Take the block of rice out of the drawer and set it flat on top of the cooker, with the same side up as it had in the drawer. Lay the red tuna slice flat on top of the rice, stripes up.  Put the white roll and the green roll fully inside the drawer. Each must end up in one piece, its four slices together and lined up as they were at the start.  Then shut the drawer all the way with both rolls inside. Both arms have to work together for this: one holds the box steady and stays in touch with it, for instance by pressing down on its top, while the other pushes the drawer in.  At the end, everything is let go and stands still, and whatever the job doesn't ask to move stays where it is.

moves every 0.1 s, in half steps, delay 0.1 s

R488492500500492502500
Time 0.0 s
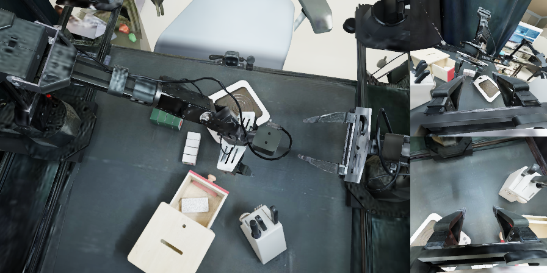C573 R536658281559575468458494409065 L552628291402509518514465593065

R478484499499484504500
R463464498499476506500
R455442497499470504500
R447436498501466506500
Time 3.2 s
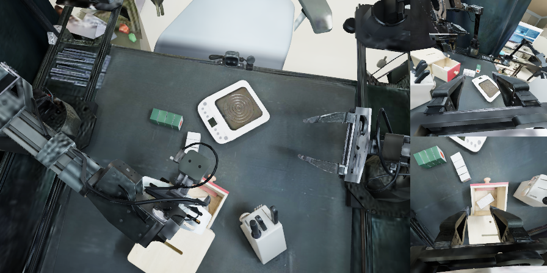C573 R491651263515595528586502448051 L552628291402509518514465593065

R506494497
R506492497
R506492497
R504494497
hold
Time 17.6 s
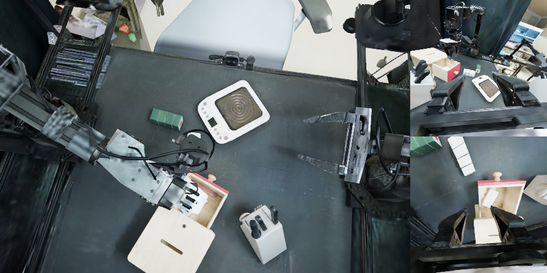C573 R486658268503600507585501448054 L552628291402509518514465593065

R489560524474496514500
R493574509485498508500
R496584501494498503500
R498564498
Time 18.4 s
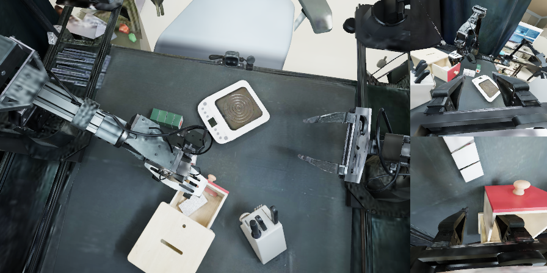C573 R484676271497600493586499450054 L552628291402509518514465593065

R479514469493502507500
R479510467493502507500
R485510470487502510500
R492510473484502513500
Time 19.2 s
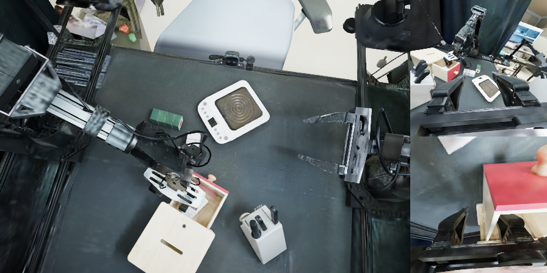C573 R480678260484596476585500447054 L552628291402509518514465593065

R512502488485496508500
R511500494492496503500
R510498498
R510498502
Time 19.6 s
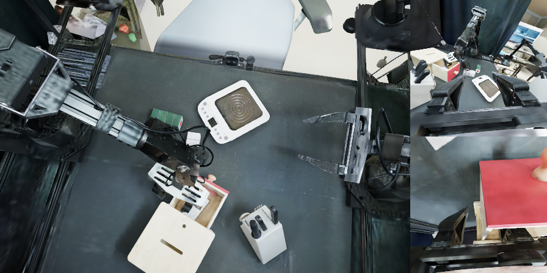C573 R481678258480593468585500448054 L552628291402509518514465593065

R510478511
R511460521
R521424531
R530400538
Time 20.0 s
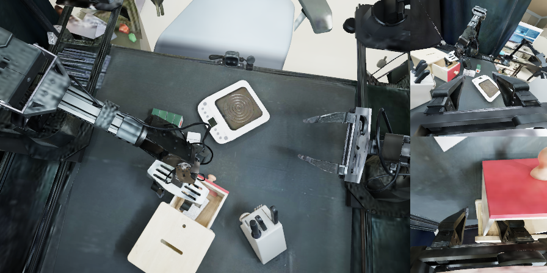C573 R480675260478592468585502448054 L552628291402509518514465593065

R535386543
R535380545
R536410525511498490495
R535442505524498482495
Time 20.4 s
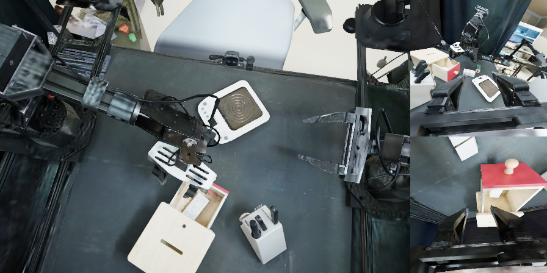C573 R485658267479593469586502448053 L552628291402509518514465593065

R532472481531500477500
R527484468533502475500
R529490467533502475500
R530496471535502475500
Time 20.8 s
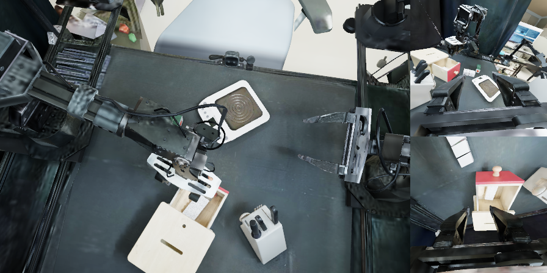C573 R489653266490599487586502450049 L552628291402509518514465593065

R530502473535500476500
R528506473531500479500
R523504480522502485500
R520504485519502489500
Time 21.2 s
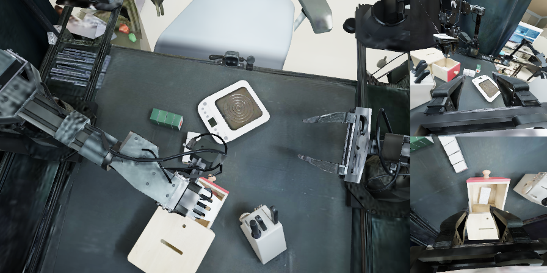C573 R493652261504600507586500450049 L552628291402509518514465593065

R519502489519500489500
R518504487519500489500
R516504483515500490500
R516504485515500490500
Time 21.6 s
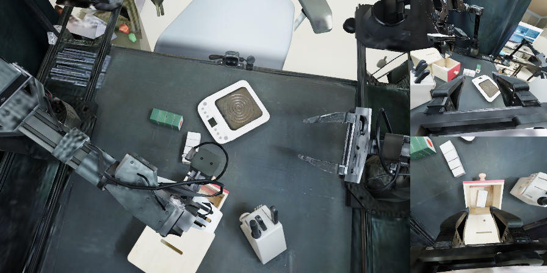C573 R495652260511598518586500450049 L552628291402509518514465593065

R516504487517500491500
R515502490513500492500
R509502493508500497500
R507502495
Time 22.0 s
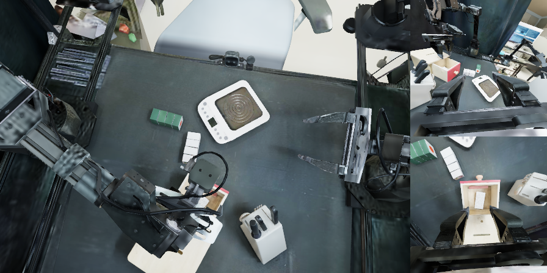C573 R496652258515595526586500449049 L552628291402509518514465593065

R508504497
R508504497
R508502499
R504502497
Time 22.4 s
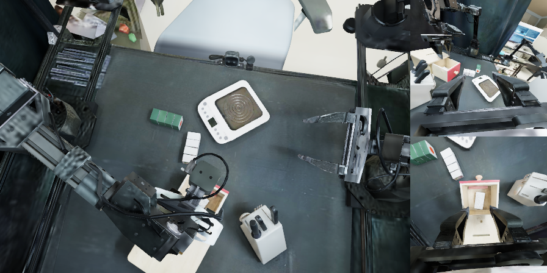C573 R496652257515595527586500450049 L552628291402509518514465593065

hold
hold
hold
hold
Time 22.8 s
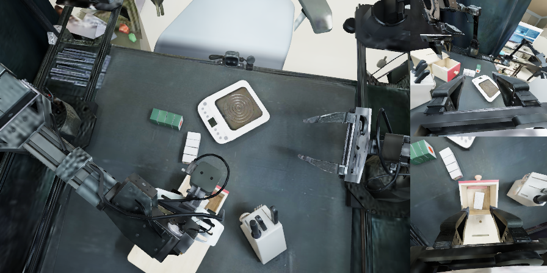C573 R497653257515595527586500450049 L552628291402509518514465593065

hold
R502506502492500503495
R502512502485500508495
R503522504476500514495
R502530510470500519500
R500542510467500519500
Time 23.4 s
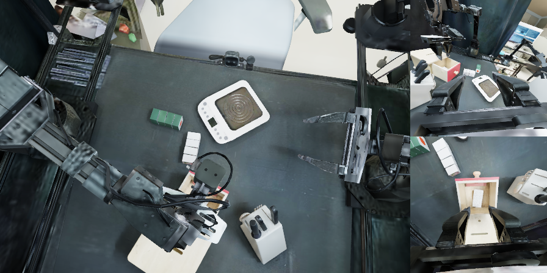C573 R497655256511598517586500449043 L552628291402509518514465593065

R499550506468498519500
R497556505478498513500
R495556505487500510500
R492550501495500507500
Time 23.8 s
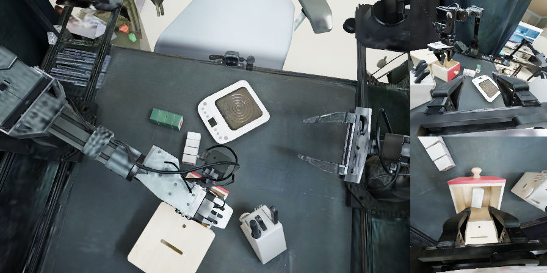C573 R498663257502600502587499450043 L552628291402509518514465593065

R492538501
R495532505
R492530503
R492526503
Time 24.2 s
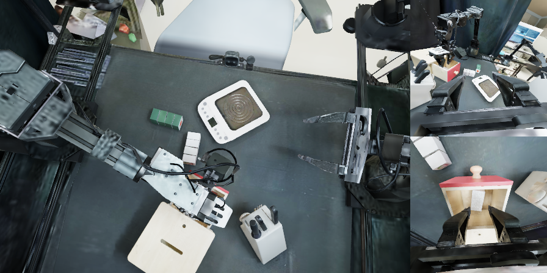C573 R498668257501600500587499450043 L552628291402509518514465593065

R495526505
R493524505
R493526505
R493522505
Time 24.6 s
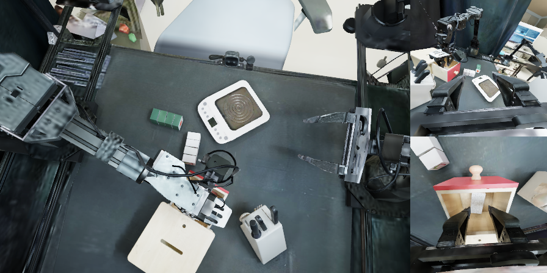C573 R498671257501600500587499450043 L552628291402509518514465593065

R493516505
R493512505
R493508505
R493508505
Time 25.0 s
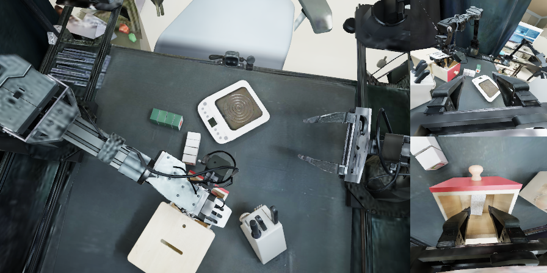C573 R498673257501600500587499450043 L552628291402509518514465593065

R492506503
R495504505
R497504505
hold
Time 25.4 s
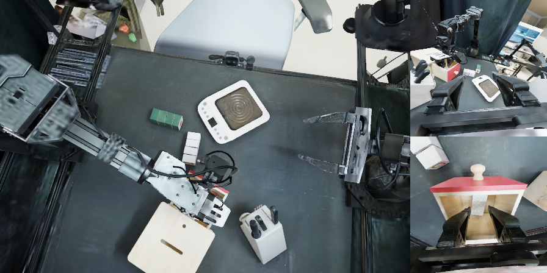C573 R497674257500600500587500450043 L552628291402509518514465593065

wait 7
R502504500
R503512504
R503512504
R501516504
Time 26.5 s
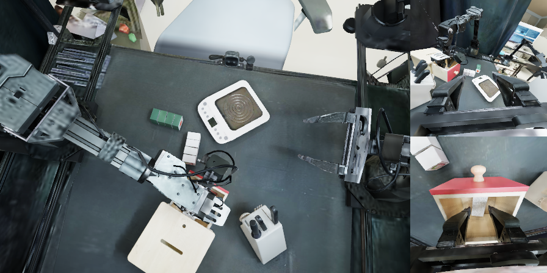C573 R498675257500600500586500450043 L552628291402509518514465593065

R500520502
R500518502
R500518500
R500520500
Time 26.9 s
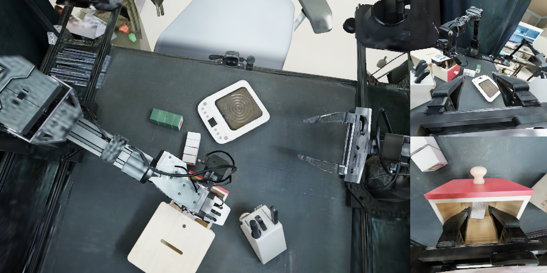C573 R498677258500600500586500450043 L552628291402509518514465593065

R500518502
R498512500
R498506502
R500506500
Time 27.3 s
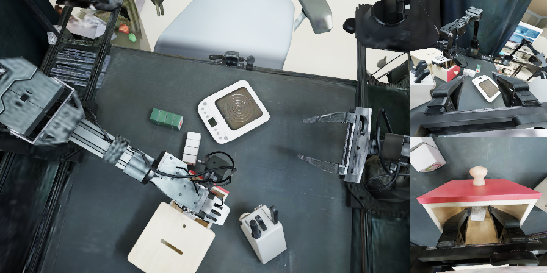C573 R498679258500600500586500450043 L552628291402509518514465593065

R500504500
R500504500
hold
hold
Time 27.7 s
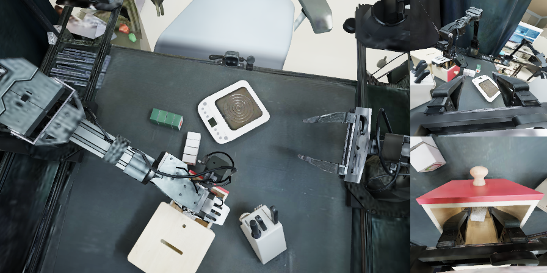C573 R498679258500600500586500450043 L552628291402509518514465593065

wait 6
R500500500498500500486
R500500498498500500486
R502500502500500498490
R500500500500500498490
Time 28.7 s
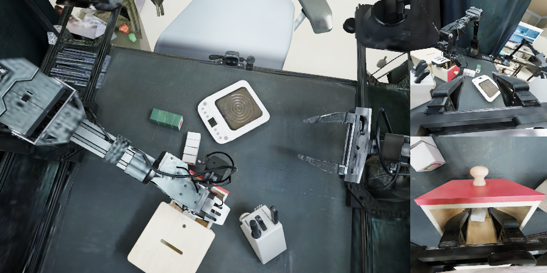C573 R498679257499600500587500450039 L552628291402509518514465593065

R500500500500500498490
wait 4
R501486504
R501472508
R504448514
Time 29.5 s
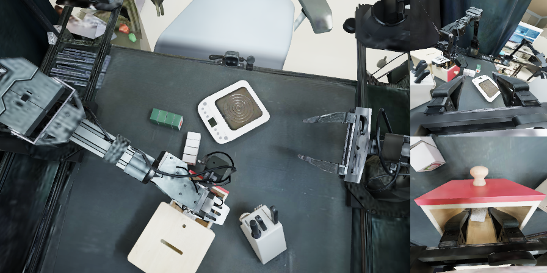C573 R497679258499600500587500450039 L552628291402509518514465593065

R511428517
R518400513
R522380513
R517358507497500494490
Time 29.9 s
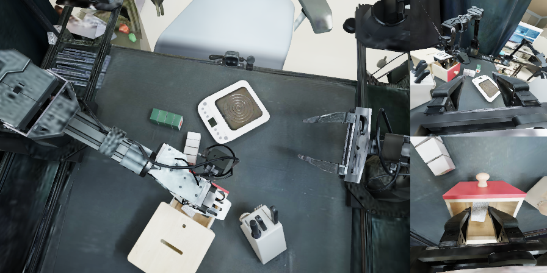C573 R498670261497600501587503450039 L552628291402509518514465593065

R513348504497500494490
R520378525497490494490
R528416550497482494490
R533444560499478494490
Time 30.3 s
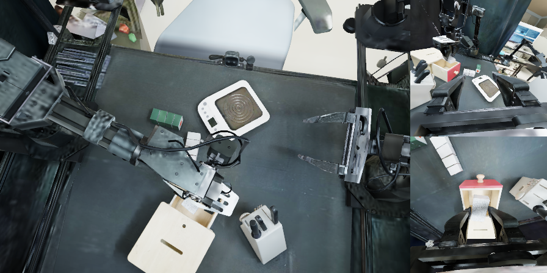C573 R499652264497600501588503452039 L552628291402509518514465593065

R537464567499474494490
R535478568499472494490
R537488571499470494490
R528488550499478494490
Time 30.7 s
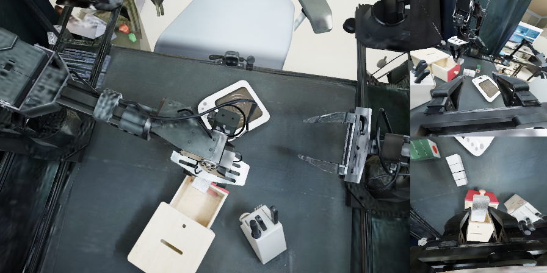C573 R505650276497600501594503466039 L552628291402509518514465593065

R528494552499480494490
R531498558499476496490
R535504570500472498490
R529504556500478498490
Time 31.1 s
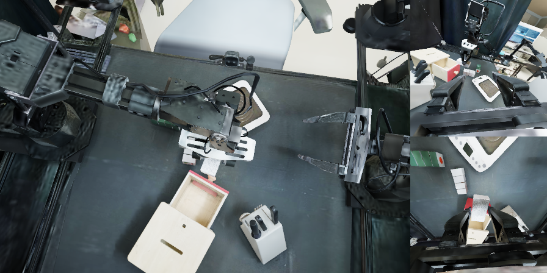C573 R509650286498600500598502479039 L552628291402509518514465593065

R530502552500478498490
R533504556500476498490
R539506567500472498490
R530502554499478496490
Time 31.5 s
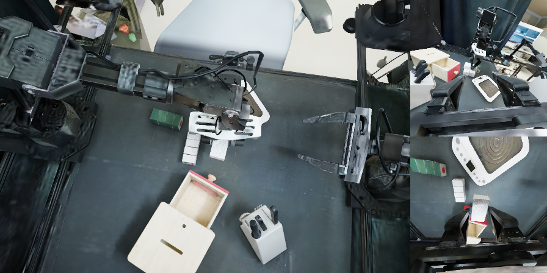C573 R513652297498600500600502492039 L552628291402509518514465593065

R529504556500478498490
R533502558500476498490
R537506569500472498490
R527502555500480498490
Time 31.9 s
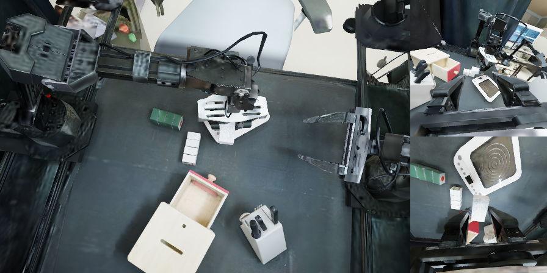C573 R518655307497600500600503506039 L552628291402509518514465593065

R528502554502480498490
R533502558501476496490
R537506567501472496490
R527500557502478498490
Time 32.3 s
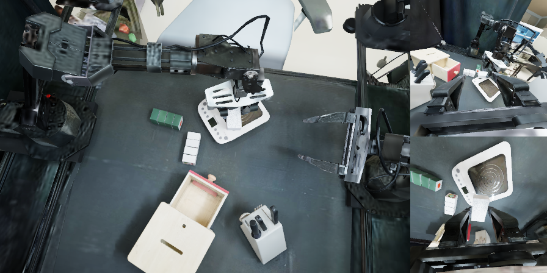C573 R522657317498600500598502519039 L552628291402509518514465593065

R523510547500482498490
R522516535500486498490
R523522533499486496490
R521516531501486496490
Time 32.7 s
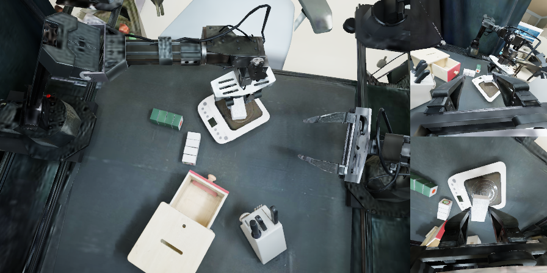C573 R525661326496600500596503529039 L552628291402509518514465593065

R517514522501490496490
R511512508
R508508501
R506508501
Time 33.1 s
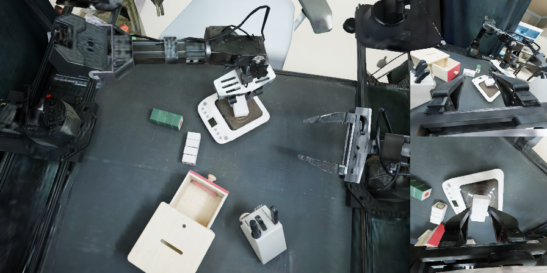C573 R527665329497600500594502534039 L552628291402509518514465593065

R502512500
R500514500
R500512500
R500510500
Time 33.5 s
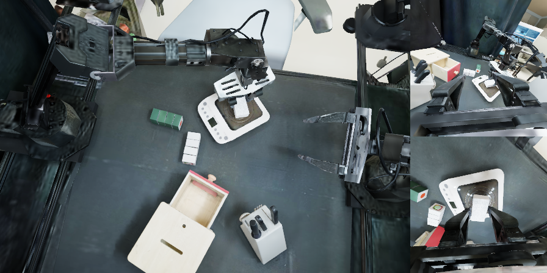C573 R528668329498600500594502534039 L552628291402509518514465593065

hold
hold
R500496500
R500496500
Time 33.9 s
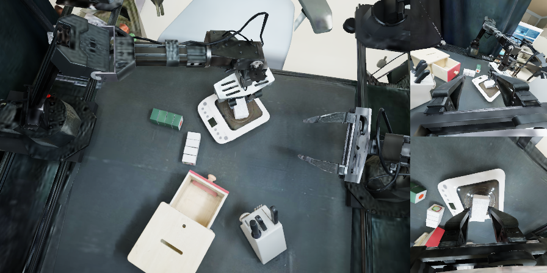C573 R528669329498600500594502534039 L552628291402509518514465593065

R500496498
R500496500
R500496500
R502496500
R502496500
R502496500
R502496500
hold
R502496500
hold
R502496498
hold
R503504504
R503510508
R505512509
R504514512
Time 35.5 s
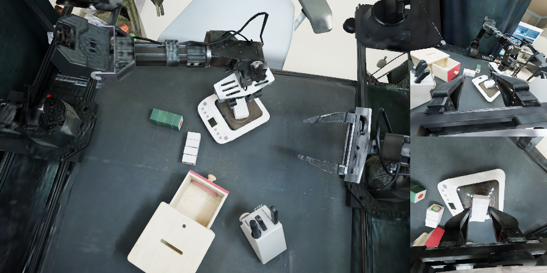C573 R528669329498600500594501534039 L552628291402509518514465593065

R502518510
R503522510
R501526508
R499522506
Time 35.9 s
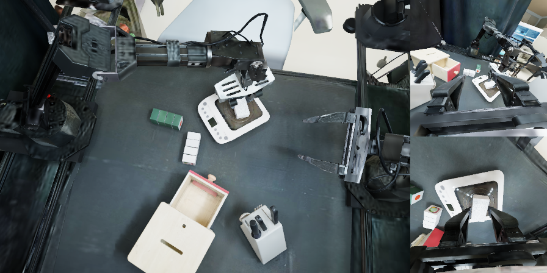C573 R528671330499600501594500535039 L552628291402509518514465593065

R497516505
R495516505
R495514505
R495514505
R495514505
R494514503
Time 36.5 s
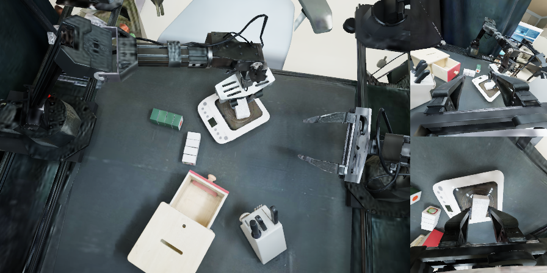C573 R529672330499600501594500535039 L552628291402509518514465593065

R496508503
R498504502
hold
hold
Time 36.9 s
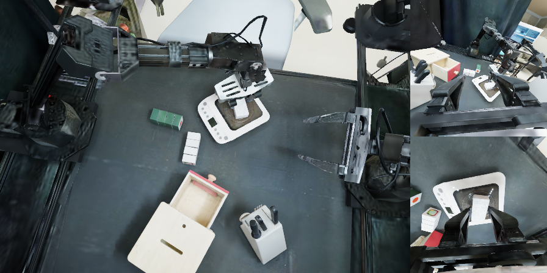C573 R528673331498600501594501535039 L552628291402509518514465593065

hold
hold
R500498498500500500507
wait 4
R500498500500502500514
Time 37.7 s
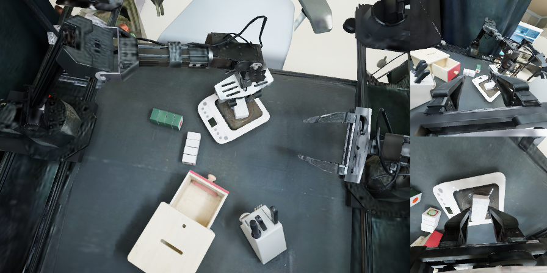C573 R528673331498600500594501535039 L552628291402509518514465593065

R502498500500500500506
R500500500
hold
hold
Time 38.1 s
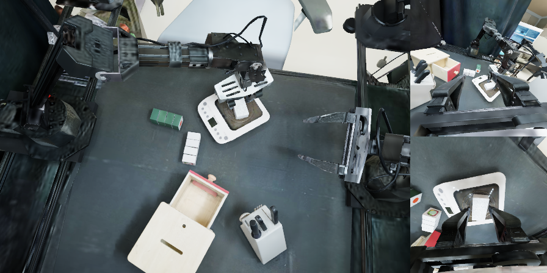C573 R528673331498600500594501534045 L552628291402509518514465593065

hold
hold
R502498500500500498505
R502500500500500500505
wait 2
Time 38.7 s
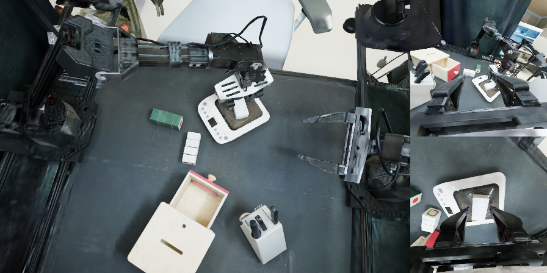C573 R528673331498600500594502534049 L552628291402509518514465593065

hold
hold
R502476500
R502450500
R491428497
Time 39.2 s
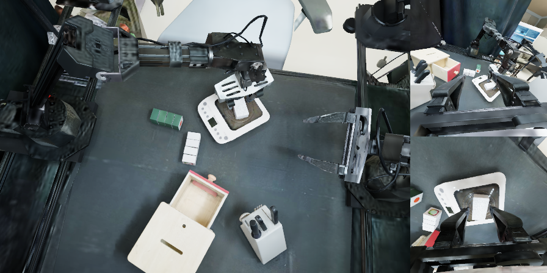C573 R528672331497600500594503534049 L552628291402509518514465593065

R481412497
R481408495501500494500
R458428492 L492500503497500496500
R434450490 L487500506495502493500
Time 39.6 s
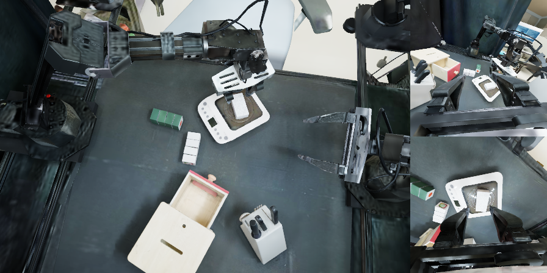C573 R525661330497600500594503534049 L552628291402510518514465593065

R421460488 L479496509493504491500
R417466486 L466492515486506488500
R415472485 L456494515483506482500
R415474485 L450492518481506481500
